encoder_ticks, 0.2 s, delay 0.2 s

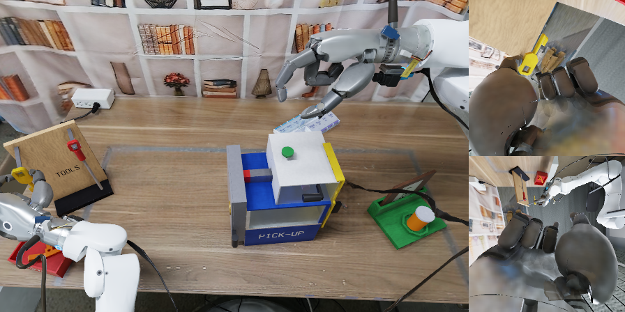R joints 22 -49 -77 -74 52 59 59, 459 -27 479, -47 59 -66, -52 -79 -33, 32, tips -56 -136 238, -53 -176 237, -21 -135 138, -1 -137 134, 13 -143 127. L joints 63 -3 -11 -115 32 38 51, 491 540 238, 89 34 -30, -36 93 -1, 25, tips -63 148 217, -63 184 218, -33 154 123, -15 157 118, 1 164 112. Camera 107 65 789, 63 0 -78, 0 -100 0
2295,1494,1176,1207,2644,2718,2717,32,-56,-136,238,-53,-176,237,-21,-135,138,-1,-137,134,13,-143,127,2768,2016,1922,737,2408,2480,2628,25,-63,148,217,-63,184,218,-33,154,123,-15,157,118,1,164,112

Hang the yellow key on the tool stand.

2295,1494,1176,1207,2644,2718,2717,34,-56,-136,238,-53,-176,237,-21,-135,138,-1,-137,134,13,-143,127,2750,2016,1920,759,2414,2479,2638,0,-63,148,217,-63,184,217,-33,154,123,-15,157,118,1,164,112
